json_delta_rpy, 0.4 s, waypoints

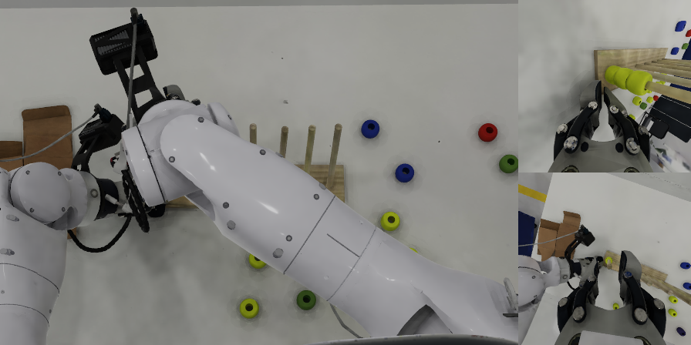R 582 136 232, 56 18 -81, 31 -95 0, 34. L 544 159 18, 21 -64 -74, -7 -76 64, 0. Camera 190 40 1052, 35 -3 -94, -8 -100 0

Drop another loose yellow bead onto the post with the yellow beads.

{"right": {"position": {"x": -0.5, "y": -1.0, "z": 5.6}, "rotation": {"roll": 0.0, "pitch": 0.0, "yaw": 0.1}}}
